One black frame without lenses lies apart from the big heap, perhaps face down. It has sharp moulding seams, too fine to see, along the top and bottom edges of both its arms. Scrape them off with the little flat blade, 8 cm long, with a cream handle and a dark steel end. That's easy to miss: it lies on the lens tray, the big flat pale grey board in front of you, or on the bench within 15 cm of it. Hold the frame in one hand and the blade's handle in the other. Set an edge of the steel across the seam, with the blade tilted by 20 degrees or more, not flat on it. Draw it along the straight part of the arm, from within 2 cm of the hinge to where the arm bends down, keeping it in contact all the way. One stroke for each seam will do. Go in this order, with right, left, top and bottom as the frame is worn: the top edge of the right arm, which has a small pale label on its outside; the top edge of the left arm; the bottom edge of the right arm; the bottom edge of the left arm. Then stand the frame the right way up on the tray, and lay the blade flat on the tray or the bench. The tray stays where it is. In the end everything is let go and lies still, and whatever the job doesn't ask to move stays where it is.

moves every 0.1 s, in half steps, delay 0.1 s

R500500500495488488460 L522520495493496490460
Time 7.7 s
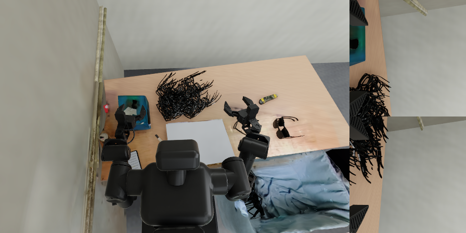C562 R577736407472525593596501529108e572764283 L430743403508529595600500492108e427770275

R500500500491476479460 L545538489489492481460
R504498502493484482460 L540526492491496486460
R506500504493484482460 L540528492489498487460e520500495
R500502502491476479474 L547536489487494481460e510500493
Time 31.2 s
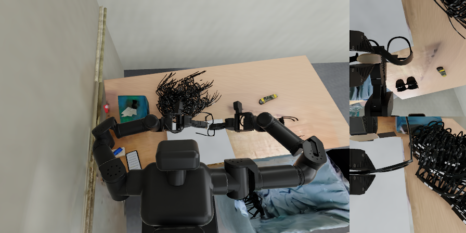C562 R547774374430569516571570507007e627695298 L538761371583555508556419481020e402728337

R505508490489496523495 L500550462490502497490e496536474
R502506492489498523495 L501544450490498503490e496538474
R504506492489498519495 L508524439490498507490
R502506492491498517495 L510514439491498511490
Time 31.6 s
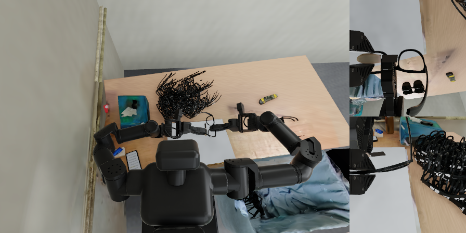C562 R547775372419558509559581503007e627699301 L539771363584555504555417487020e401734333

R502504494493498514495 L514506437493500510490
R502504494493498512495 L514500439492500508490
R500502496494498508495 L510498457494500506490
R500500498496500508495 L510498465496500506490
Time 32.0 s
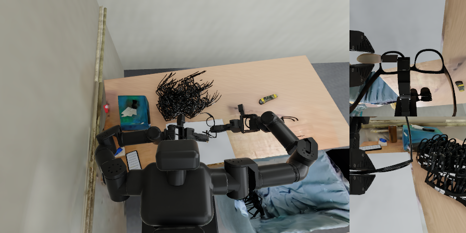C562 R548776371414551505551586500007e626703303 L541772353579561503561421492020e403737332

R500498498498500508495 L508498469496500506490e514518493
R500502496496498506495 L510496469e514518493
R498502494496498506495 L507496480498498502490
L503496488
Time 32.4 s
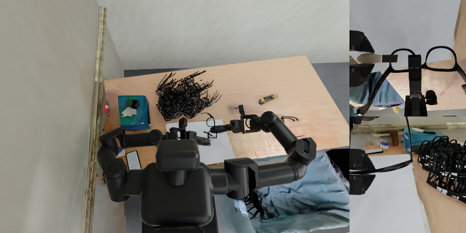C562 R548776370412548504548588499007e625705304 L542771348577564502563423493020e406739332

R500498498498500506495 L505496484498500504490
R500500498496500506495 L505498486496500506490
R500502496496500506495 L507496484496500504490
R500500496496498508495 L505496486496500504490
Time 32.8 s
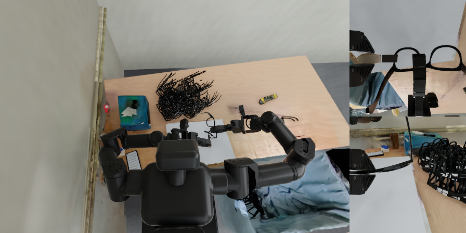C562 R548776370411545503545589498007e624706304 L543771345575566501566425495020e407740332

R500500496498498506495 L503498488
L502500494
hold
hold
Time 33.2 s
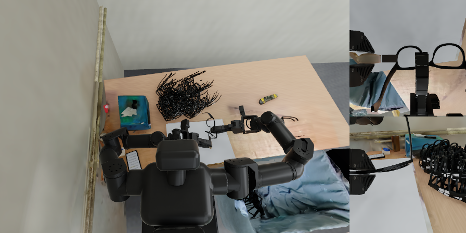C562 R548776370410543502543590497007e624707305 L544770344574567500567426496020e409741332

hold
hold
hold
hold
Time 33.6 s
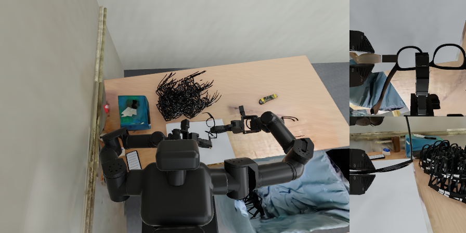C562 R548776370409542502542591498007e624707305 L544770343574567500567426496020e409741332

hold
L520506499500492502490
L538512500498484502490
L542510492496492498490
L528510496
L516504503
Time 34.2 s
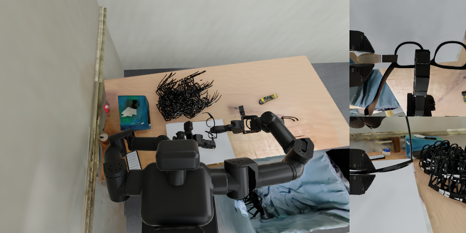C562 R548776370409542502542591498007e624707305 L550772344574567505567426501020e415744332

L512498499
L502486498
L496474494
L492466494
